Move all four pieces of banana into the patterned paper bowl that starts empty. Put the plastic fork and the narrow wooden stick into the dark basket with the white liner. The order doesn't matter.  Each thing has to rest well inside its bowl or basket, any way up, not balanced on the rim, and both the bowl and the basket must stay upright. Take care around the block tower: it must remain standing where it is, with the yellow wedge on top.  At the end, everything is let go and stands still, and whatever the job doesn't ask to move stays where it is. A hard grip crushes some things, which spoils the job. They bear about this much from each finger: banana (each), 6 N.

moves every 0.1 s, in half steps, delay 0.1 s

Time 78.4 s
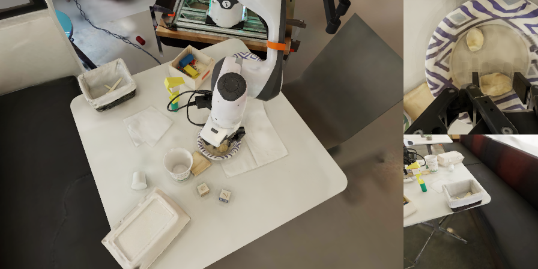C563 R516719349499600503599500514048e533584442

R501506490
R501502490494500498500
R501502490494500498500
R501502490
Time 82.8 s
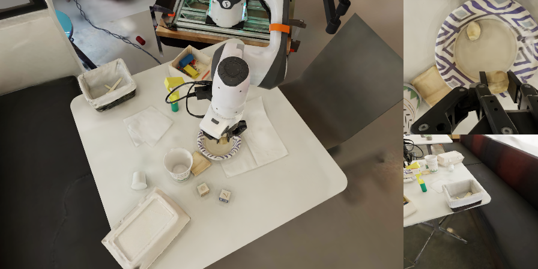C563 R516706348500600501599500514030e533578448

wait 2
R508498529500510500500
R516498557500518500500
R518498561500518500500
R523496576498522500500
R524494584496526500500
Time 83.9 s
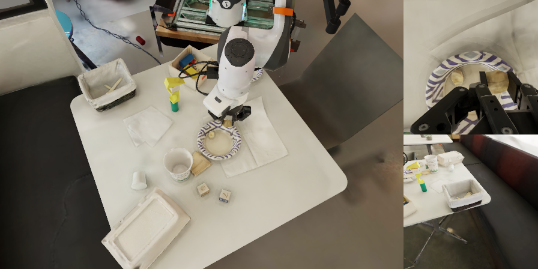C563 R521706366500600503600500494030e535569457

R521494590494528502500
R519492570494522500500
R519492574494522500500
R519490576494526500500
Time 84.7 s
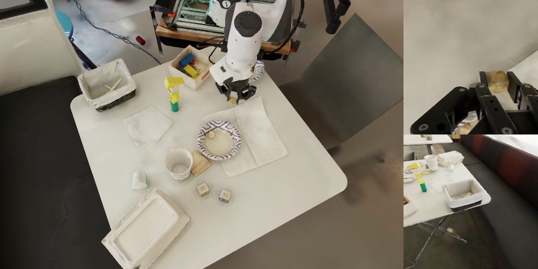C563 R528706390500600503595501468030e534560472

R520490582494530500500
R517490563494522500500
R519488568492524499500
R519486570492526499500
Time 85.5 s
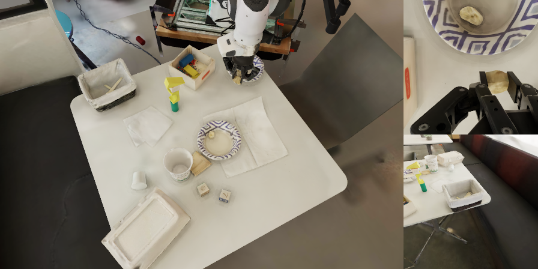C563 R534707413499600504583503445030e528554487

R524486576492530497500
R522486558492524497500
R524494560492524497500
R524502562492528497500
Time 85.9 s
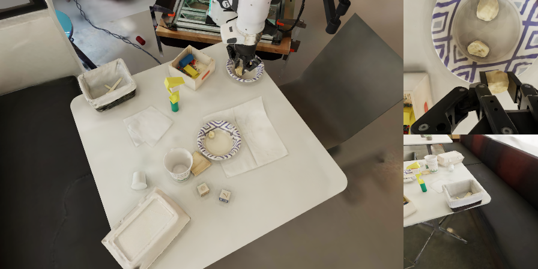C563 R536707424499600504576503436030e525552493

R519508566492530497500
R514508551492524497500
R508516533492516497500
R503524514492512497500
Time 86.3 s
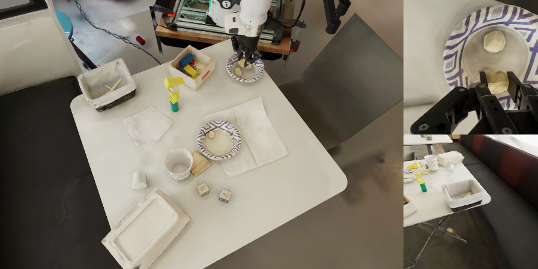C563 R540709434499600503568503427030e524552498

R500530504494510500500
R498532500496508500500
R498532496496506500500
R497526490496506500500
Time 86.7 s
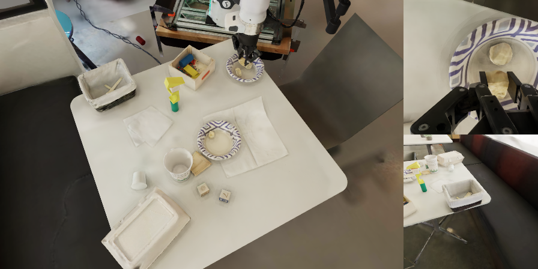C563 R541712438500600502565501424030e525552496

R499524488496506500500
R501524486
R501524484
R503526484
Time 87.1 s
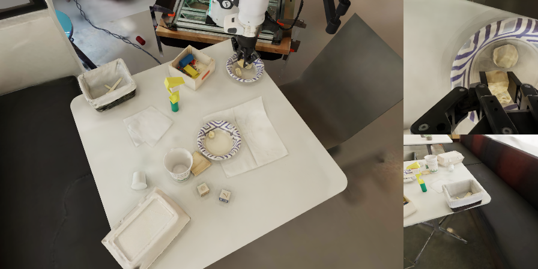C563 R540716439500600501564501423030e528553491

R501524484
R499518484
R497512482
R497506480498498500511
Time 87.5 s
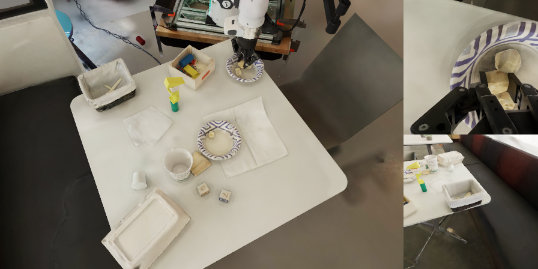C563 R540718440500600502563501422030e530554488

R500504478496498500511
R500504476496498500509
R500504476
R497504480
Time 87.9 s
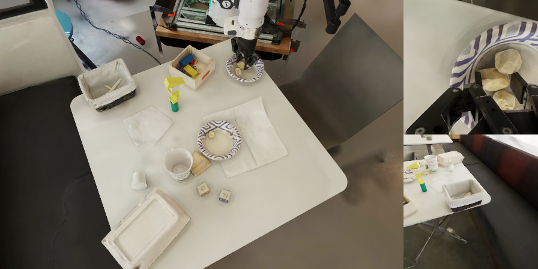C563 R541718438501600501564500423041e531554487

R497504486
R497504492
hold
hold
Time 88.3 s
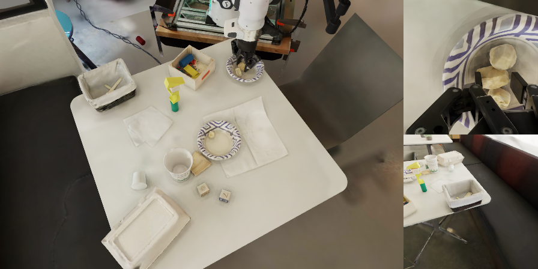C563 R540719437500600500564500423041e532554485

hold
hold
hold
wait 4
R500496502
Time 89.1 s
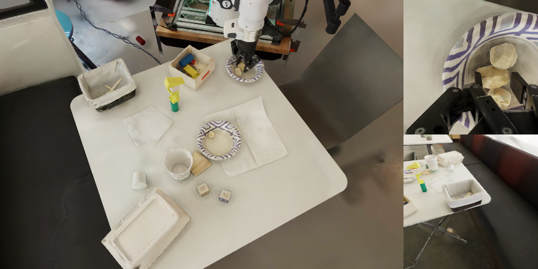C563 R540719436500600500564500423041e532555485

R502496502
R502496502
R502496502
R502496502
R502498502
R500498504
R500500506
R500500506
R500500504
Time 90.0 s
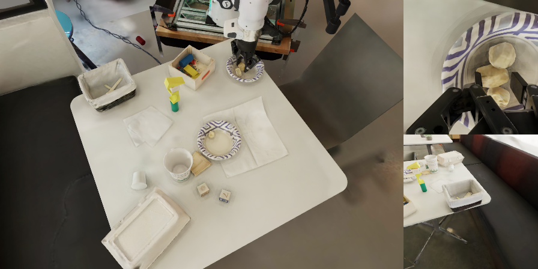C563 R540719436500600500564500423041e532554485

hold
hold
hold
hold
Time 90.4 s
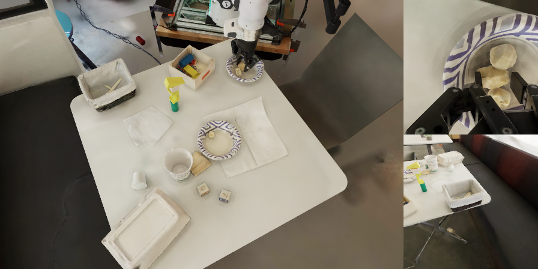C563 R540719437501600500564500423041e531554486

R496470496
R495440490
R481420457500488500500
R472410422498474498500
R467430403498466498484
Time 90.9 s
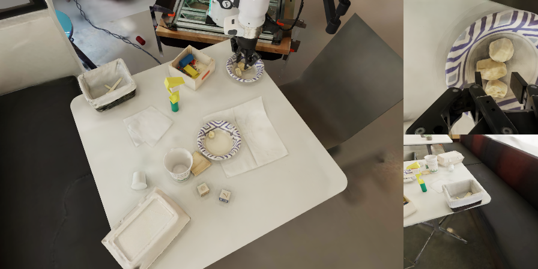C563 R539713435500600501567501426041e527553493

R463458397500462500484
R467484405502464500486
R469502407504464502500
R471510404506462502500
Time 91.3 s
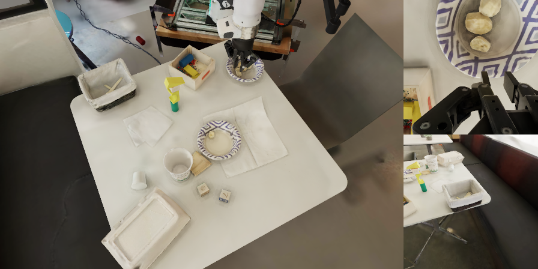C563 R533703420501600498581498441025e523552497

R475516404506464502500
R475516400506464502500
R476518396504464502500
R477518398504466502500
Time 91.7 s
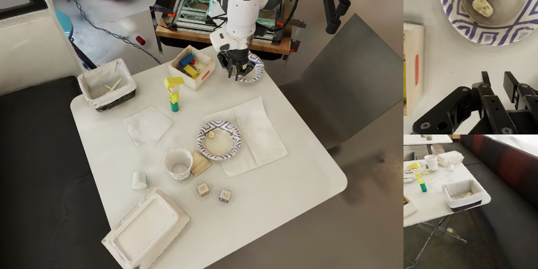C563 R528702409501600498589498454025e526553490

R476518396504464502500
R472518396506464502500
R471518398506466502500
R474518396504464500500
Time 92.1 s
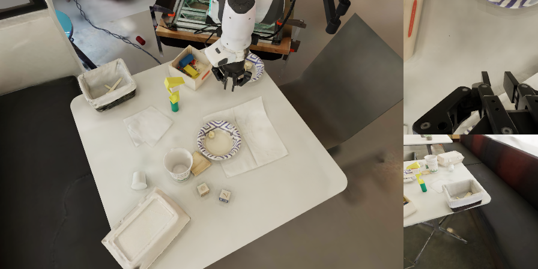C563 R523702396500600499596499471025e529556481

R478520394504464500500
R484522397504464498500
R484524395504464498500
R486524395504464498500
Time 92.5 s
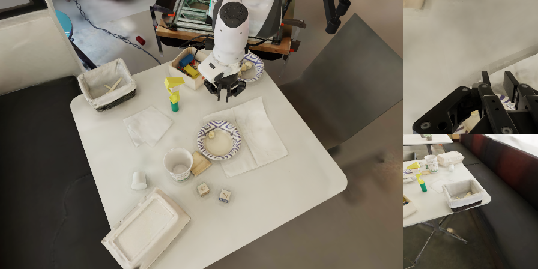C563 R516701382499600499600501490025e530560472

R489526399504466498500
R500526420504476498500
R505528428502478496500
R509528436502480496500
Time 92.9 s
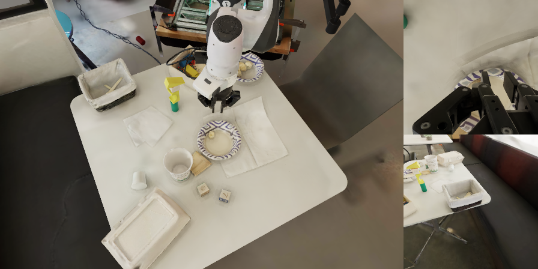C563 R512700372498600500600502503025e531563465

R510526441502482496500
R512526447502484496500
R514526451502486494500
R517526457502488494500
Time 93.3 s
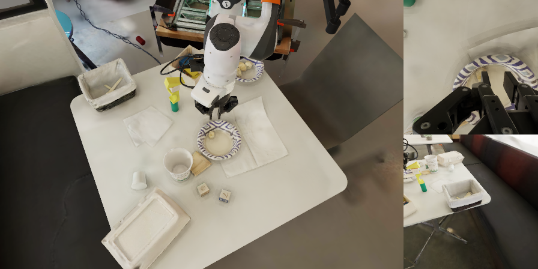C563 R510700367498600500599502511025e530566461

R517526459502490494500
R519526461502490494500
R521526461502490494500
R523526466502490494500
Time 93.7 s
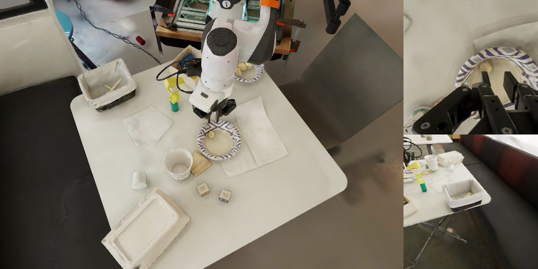C563 R508700363498600500599502515025e530568459

R524526472500492494500
R526528476500496494500
R528528480500496494500
R527526482500498494500
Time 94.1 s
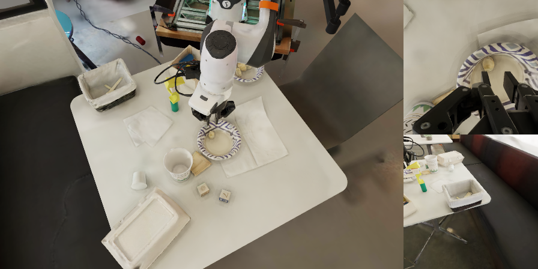C563 R508700362498600500598502517025e530569457

R527526482500498494500
R523524484
R515518487
R507510492
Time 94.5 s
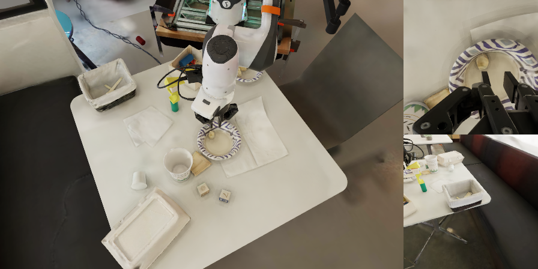C563 R511703360500600500598500518025e530570456

R500502496
R498496500
R500494502
R500494504
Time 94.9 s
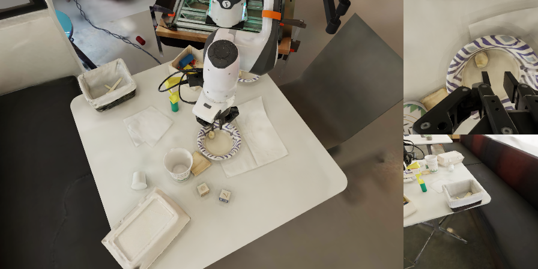C563 R511704359500600500598500518025e530571454

R500494504
R500494504
R500494504
R500494504
R500496504
R500496506
R500498506
R500500506
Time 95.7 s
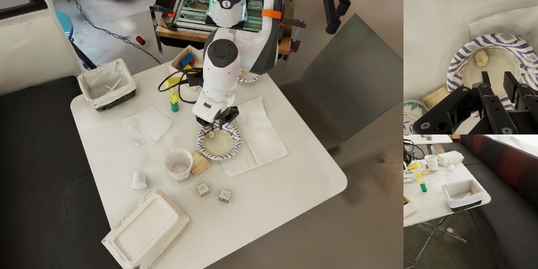C563 R511704358500600500598500518025e530571454

R499500508
R501500508
R502500506
hold
hold
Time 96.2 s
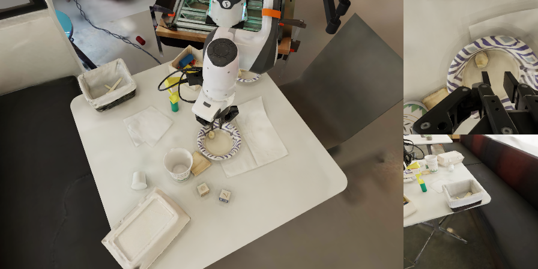C563 R511704359500600500598500518025e530571455

hold
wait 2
R490528495500494500500
R480548493500490502500
R477558488500490502500
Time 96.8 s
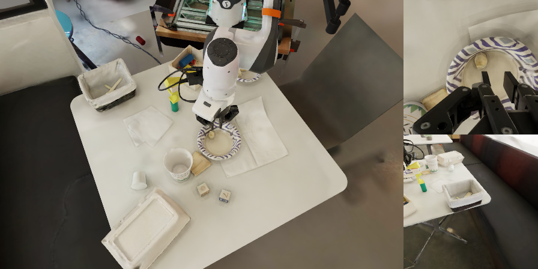C563 R511704360500600501598499519025e530571455

R479568484500492500500
R483568481498494500500
R492562477
R496550474
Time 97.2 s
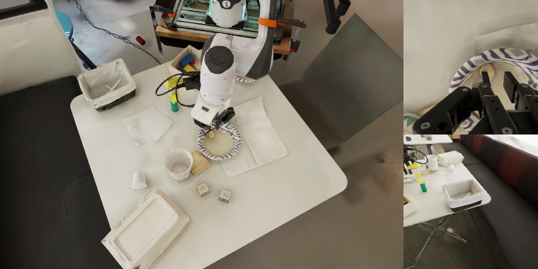C563 R509711362499600503597500523025e530574452

R498542472
R498536470
R496534472
R500532472
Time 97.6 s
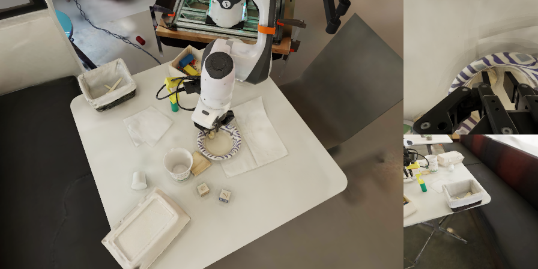C563 R509715362499600503597500524025e530576450

R504530474
R508530475
R510528477
R506524476
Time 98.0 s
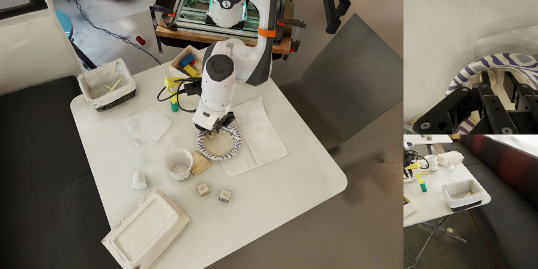C563 R510717362499600503597500524025e530577449

R502522476
R500520476
R498518476
R500518476
R500518476
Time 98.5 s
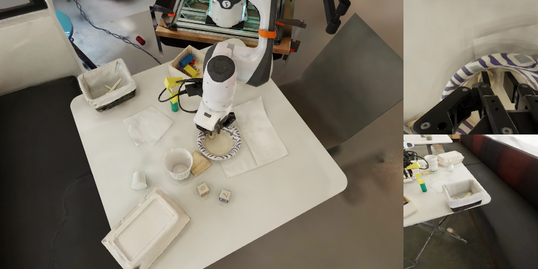C563 R510718361499600502597500524025e530577448

R497516480
R497514486
R497508490
R500504494
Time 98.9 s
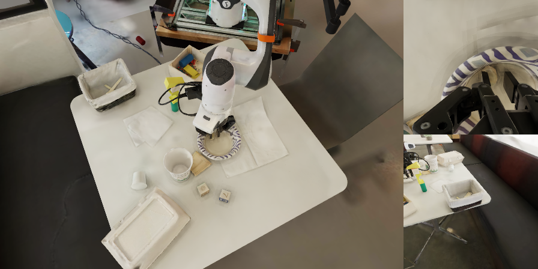C563 R510720359500600501597500524025e530579447

hold
R502496502
R502494504
R500494504
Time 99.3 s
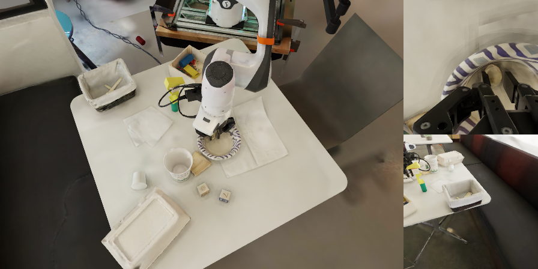C563 R510721358500600501597500524025e530580446

R500494504
R500494504
R500494504
R500494504
R500494504
R500496504500500500486
R500496506500500500486
R500498506500500500488
R499500508
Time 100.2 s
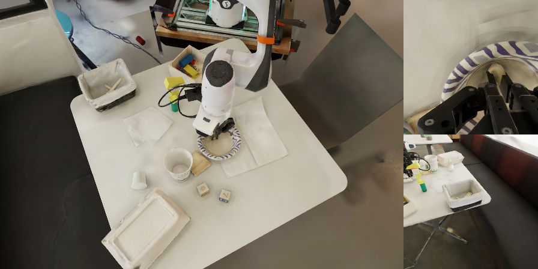C563 R510720358500600500597500524012e530580446

R499500508
R500500506
hold
hold
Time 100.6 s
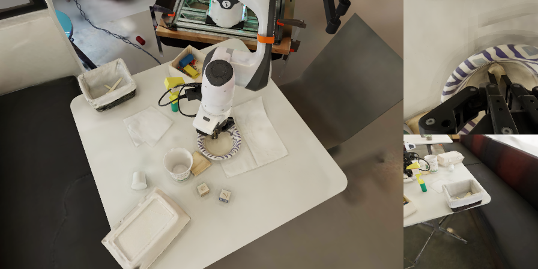C563 R510720359500600501597500524011e530579446

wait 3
R500478498
R500456498
R500426500
R502402506
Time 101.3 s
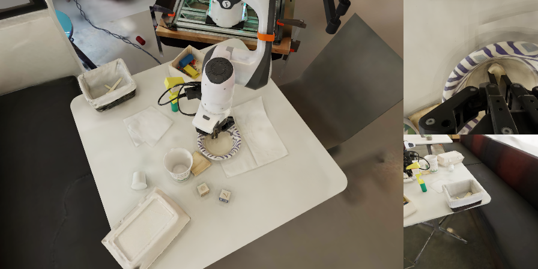C563 R510716357501600499597500524011e529577448

R501422510
R501448514506498502500
R501480516508498505500
R499500516508498505500
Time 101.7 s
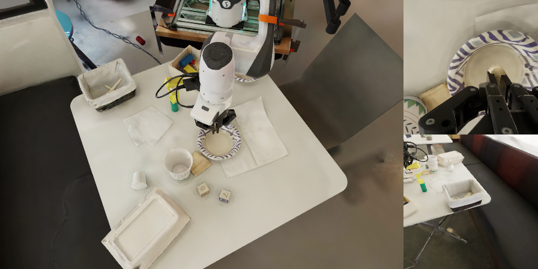C563 R511706357502600498597498523011e529573453

R497506512508498507500
R495506510506498506500
R496502504504500504500
hold
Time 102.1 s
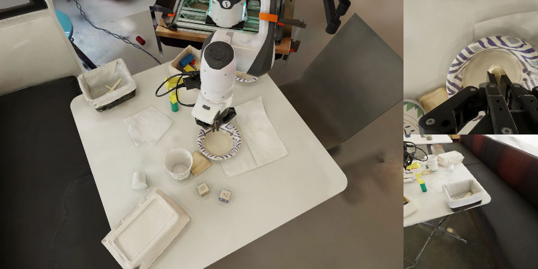C563 R510706359501600500597499525011e529572453

hold
hold
R500500496
R500500494
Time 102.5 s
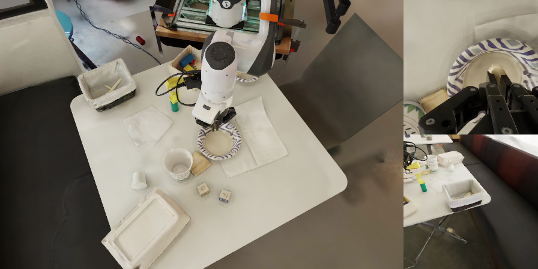C563 R510706359500600500597500524011e529572453

R500500494
R500500494
R500502496
R500502496
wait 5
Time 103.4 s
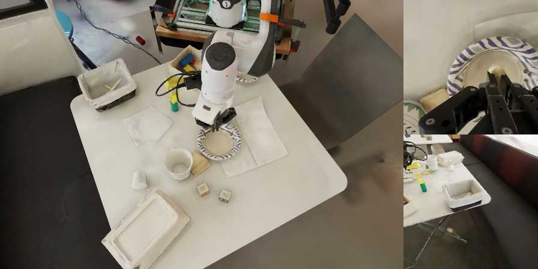C563 R510706359500600500597500524011e529572453

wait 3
R514498527500494500500
R528498554500488500500
R530498558500488500500
R538494577498484500500
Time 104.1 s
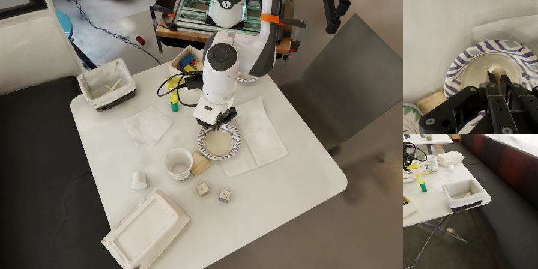C563 R512708361500600502597500526011e530572454

R544488587496482500500
R547486600496478500500
R538484581494482498500
R538482585494480498500
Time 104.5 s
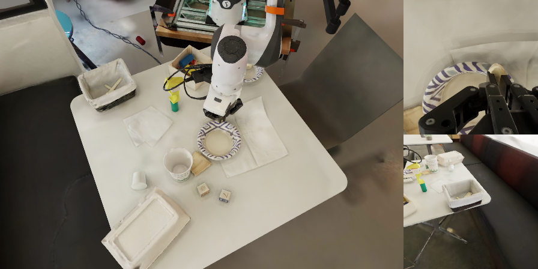C563 R518709372499600503595500533011e531568459

R540482589494480498500
R545484600494478498500
R536484581494482498500
R538484583494480498500
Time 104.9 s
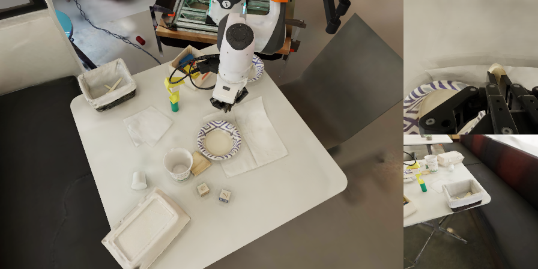C563 R523708381499600504592499539011e531564464

R540484585492480499500
R545484596492478499500
R536484579492482497500
R538484583494482498500
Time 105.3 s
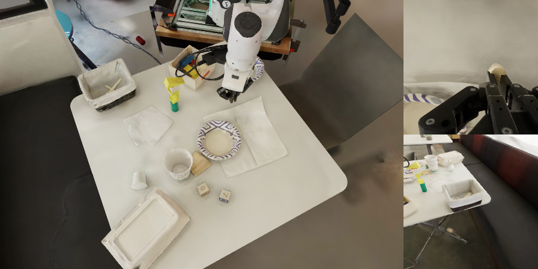C563 R528708391499600504589499546011e531560471

R540482585494482498500
R543484593494478498500
R536484577492482497500
R538484579492482497500
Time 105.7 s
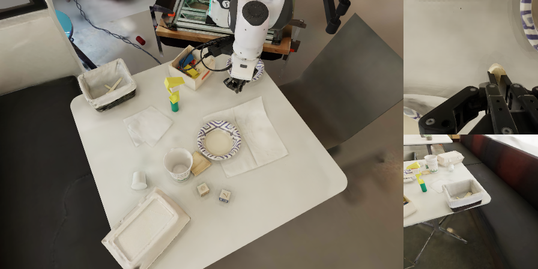C563 R533708401499600504585499553011e531557477

R538484585492482497500
R543486593492480497500
R536484577492486497500
R536492577492486497500
